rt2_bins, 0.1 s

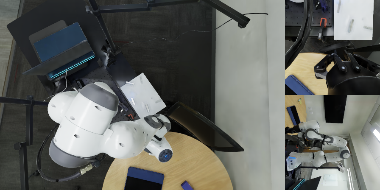R 281 167 57, -29 1 -96, 1 100 1, 33. Camera 162 189 1067, -10 6 -99, 57 82 -1

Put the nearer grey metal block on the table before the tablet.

0 113 139 127 128 131 118 160
